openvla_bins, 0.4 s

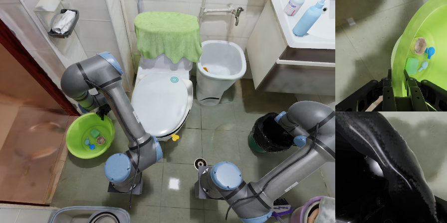R 817 216 1288, -10 44 89, 76 62 -21, 7. L -471 47 1356, -20 78 59, -40 49 -78, 25. Camera 1427, 2 -49 -87

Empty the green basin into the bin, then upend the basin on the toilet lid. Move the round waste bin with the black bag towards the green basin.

71 119 124 127 119 111 0 161 99 54 140 142 138 0
